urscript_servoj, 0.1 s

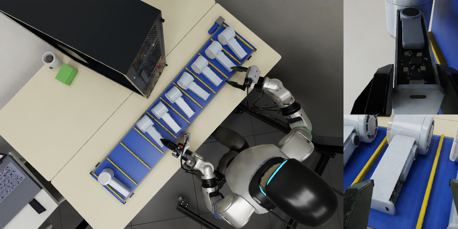R joints 12 -39 -24 -15 36 23 33, 293 -249 90, 88 35 -31, 37 -93 -2, 56. L joints -1 16 -36 -16 82 49 -5, 310 153 70, 98 21 -7, -7 0 -100, 29. Camera 329 79 867, 4 -4 -100, -73 -69 0
servoj([0.2075, -0.6759, -0.4120, -0.2552, 0.6216, 0.4077, 0.5774]) # right
rq_move(80) # right
servoj([-0.0143, 0.2805, -0.6222, -0.2868, 1.4318, 0.8481, -0.0879]) # left
rq_move(164) # left

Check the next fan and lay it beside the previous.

servoj([-0.0076, 0.2762, -0.6069, -0.2294, 1.3736, 0.8225, -0.0173]) # left
rq_move(197) # left
